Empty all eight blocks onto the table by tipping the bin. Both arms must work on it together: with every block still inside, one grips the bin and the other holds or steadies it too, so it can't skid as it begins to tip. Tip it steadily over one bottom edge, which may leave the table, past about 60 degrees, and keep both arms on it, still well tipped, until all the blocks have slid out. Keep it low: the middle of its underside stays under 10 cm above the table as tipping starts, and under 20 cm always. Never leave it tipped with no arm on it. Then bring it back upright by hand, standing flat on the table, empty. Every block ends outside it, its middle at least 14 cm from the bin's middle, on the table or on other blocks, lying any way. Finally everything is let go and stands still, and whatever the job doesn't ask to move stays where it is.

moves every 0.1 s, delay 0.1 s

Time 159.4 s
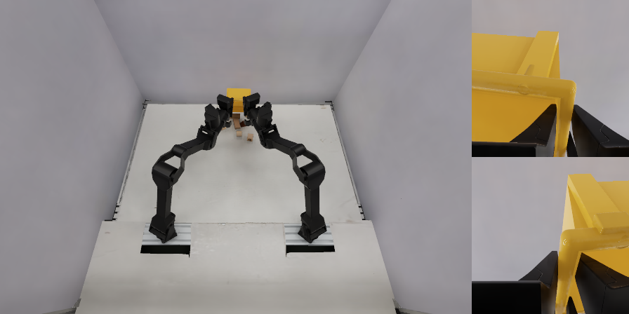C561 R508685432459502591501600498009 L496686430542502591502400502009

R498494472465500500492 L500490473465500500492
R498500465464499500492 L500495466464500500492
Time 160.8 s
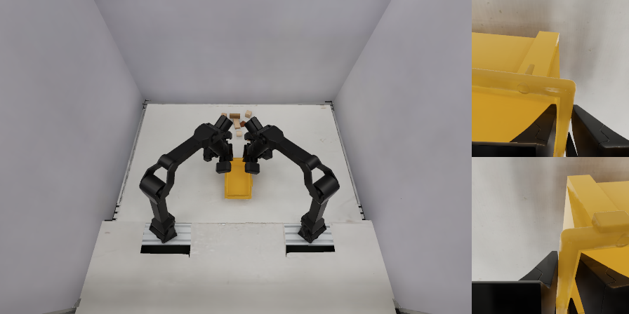C561 R508720367460592503500503400009 L496718366540591502501497600009

R501530499491500500492 L499530501492499500492
R501523501495501500492 L499523503495500500492
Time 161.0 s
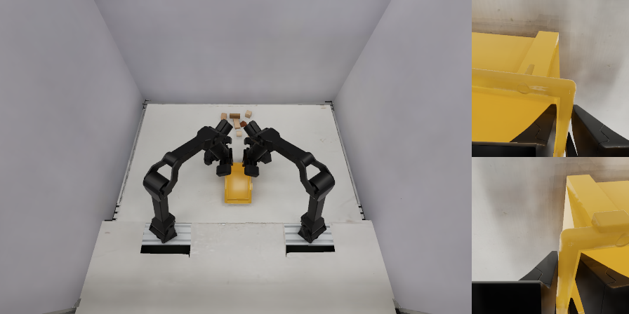C561 R508728366460591495500494400009 L496725365541591495501505600009

R500513502 L499513504
R500508502 L498509503
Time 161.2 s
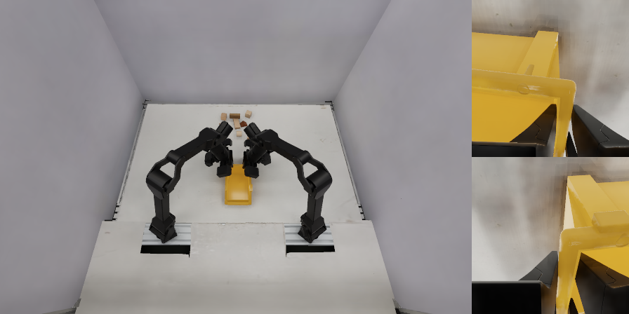C561 R508731366460591493499492400009 L496729365541591492501508600009

R501505501500500500523 L498505502501499501523
R501503501500500500523 L498503502501499501523
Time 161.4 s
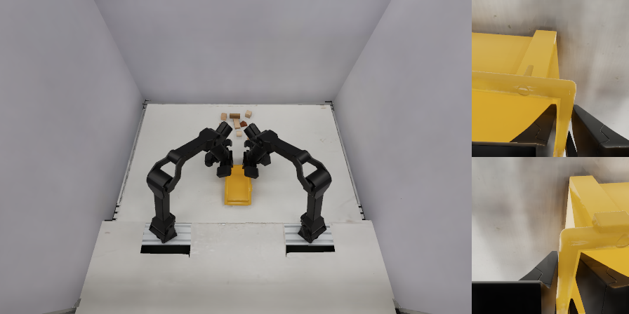C561 R508733366460591492499491400010 L496730365541591492501508600010

R501502501500500500520 L498502502500499501520
R502500503 L497502502
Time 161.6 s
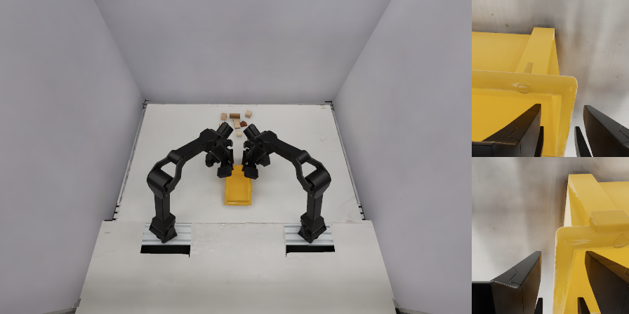C561 R508733365459591491500491400032 L497730365541591492502507600032

R502500502 L497501503
R502500502 L497501503
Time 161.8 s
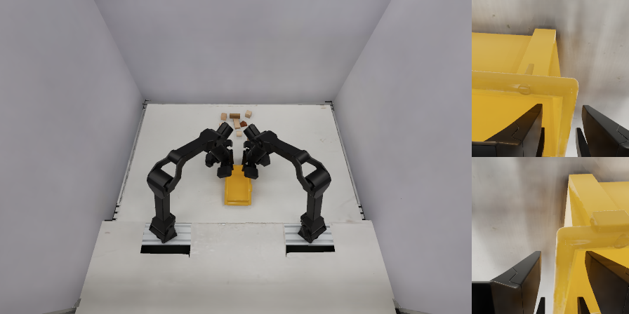C561 R508733366459591491500491400032 L496730365541591492502508600030

L498500502
hold
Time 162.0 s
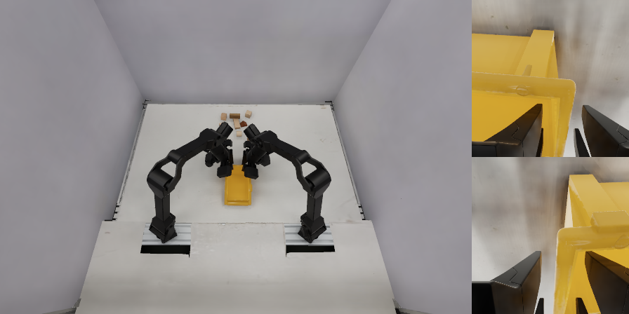C561 R508733366459591492500491400032 L496730365541591492501508600030

hold
hold
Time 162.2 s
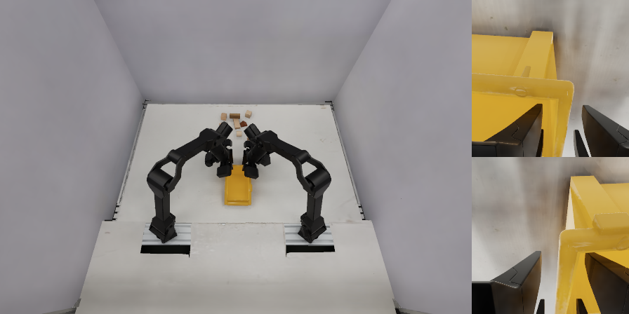C561 R508733366459591492500491400032 L496730365541591493501508600030

hold
R502496500500500499516 L498496501500500500518
R503492500500500500516 L496492501500500500518
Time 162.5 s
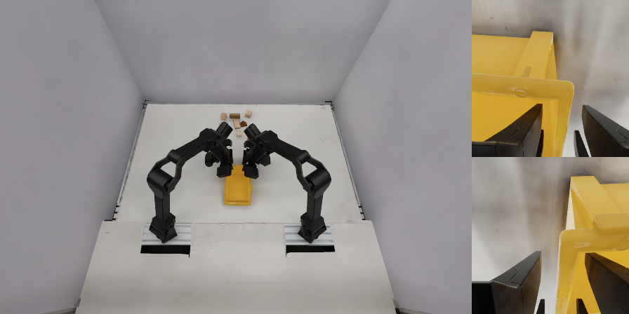C561 R508733366459591492500491400036 L496730365541591492501508600035

R508482501501500500522 L491483501501500500522
R513476502500500500513 L487476501500500499513
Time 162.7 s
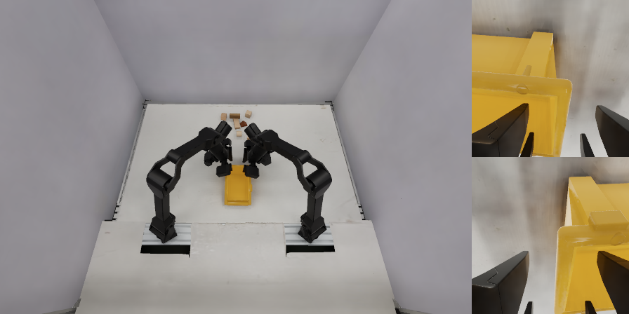C561 R509730366459591492499491400056 L494728366541591493500508600056

R518473502500500500523 L482472502500500499524
R521474502500500500514 L479473502500500500514
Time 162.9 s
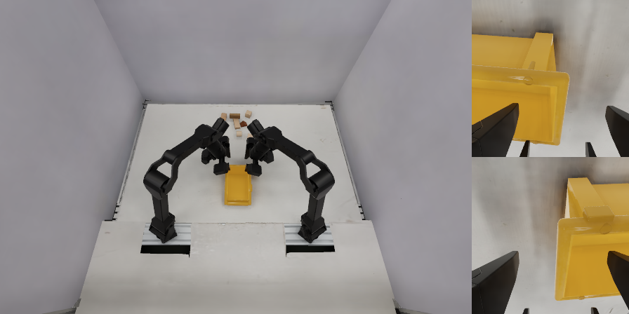C561 R512726367460591492499491400068 L492723366541591493500508600069

R519478501501500500514 L481479501500500500515
R516483501500500501505 L484484501
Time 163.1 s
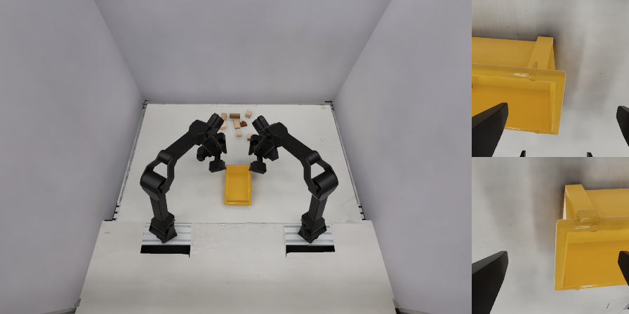C561 R516721367460591492499491400081 L487718367541591493500508600082

R508492500 L491491500500500500505
R502497500 L498497500
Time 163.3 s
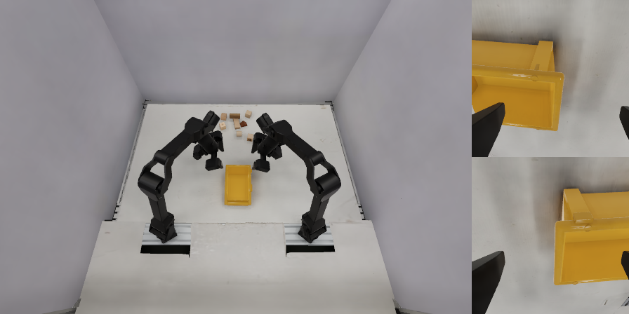C561 R519718367459591492499491400086 L484716367541591492500508600087

hold
hold
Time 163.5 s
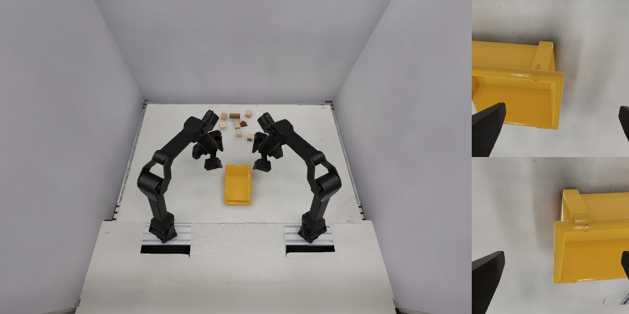C561 R519718367459591492500491400086 L484715367541591492500508600086

hold
hold
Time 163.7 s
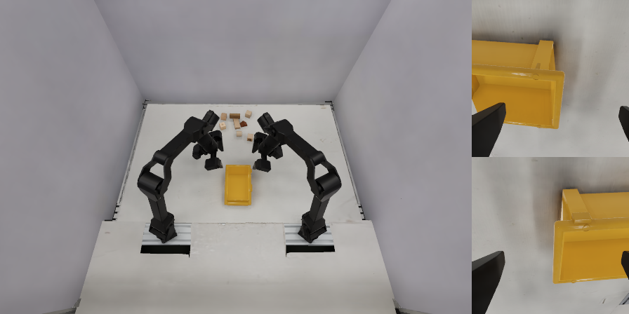C561 R519718367459591492500491400086 L485715367541591492501508600086

hold
hold
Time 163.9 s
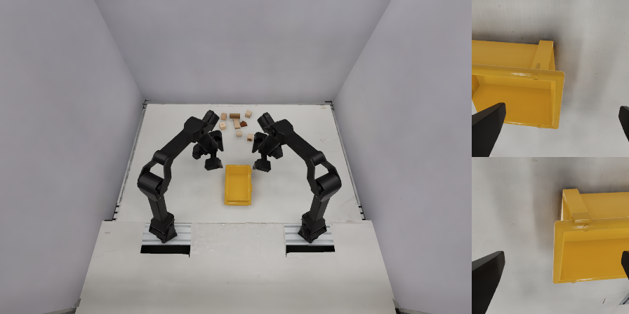C561 R519718367459591492500491400086 L485715367541591492500508600086

hold
hold
